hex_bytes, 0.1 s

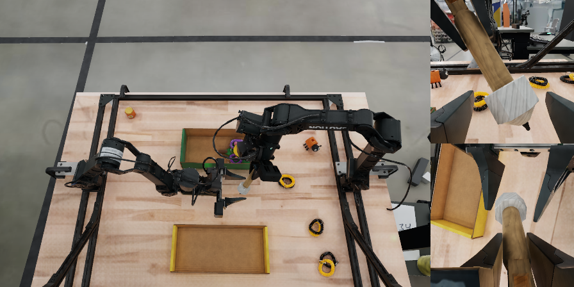R 109 874 286, -28 83 -48, -21 43 88, 20. L 76 928 255, 100 3 -3, -3 0 -100, 61. Camera 1047, -1 91 41, 100 1 0

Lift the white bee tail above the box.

7F97F48047A28137F9FFF8008008008008008003A6
